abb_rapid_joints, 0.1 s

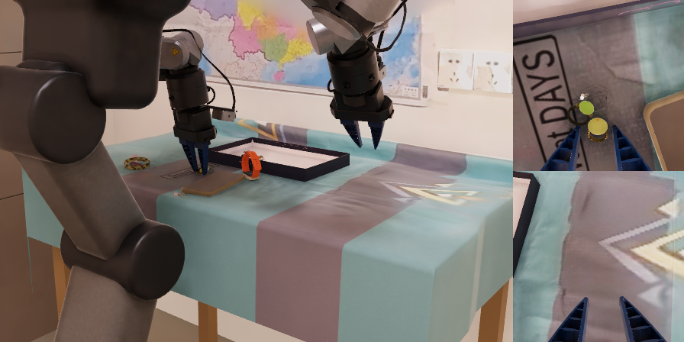R joints -13 -68 29 -115 -37 52 -51, 400 -298 112, 52 9 -85, 18 -98 0, 28. L joints -38 32 -58 -102 -147 -82 -146, 312 89 14, 17 -3 -98, -17 -99 0, 28. Camera -741 -905 398, 76 60 -26, 62 -79 0
T_ROB_R: MoveAbsJ [-13.3,-68.4,29.4,-115.5,-37.1,52.4,-51.3], vmax, fine, tool0;
T_ROB_R: g_MoveTo 28.2;
T_ROB_L: MoveAbsJ [-37.7,32.2,-57.8,-101.5,-146.6,-81.9,-145.9], vmax, fine, tool0;
T_ROB_L: g_MoveTo 28.1;

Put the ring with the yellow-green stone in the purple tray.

T_ROB_R: g_MoveTo 28.0;
T_ROB_L: MoveAbsJ [-36.0,31.0,-55.9,-101.1,-147.9,-82.4,-144.0], vmax, fine, tool0;
T_ROB_L: g_MoveTo 27.5;
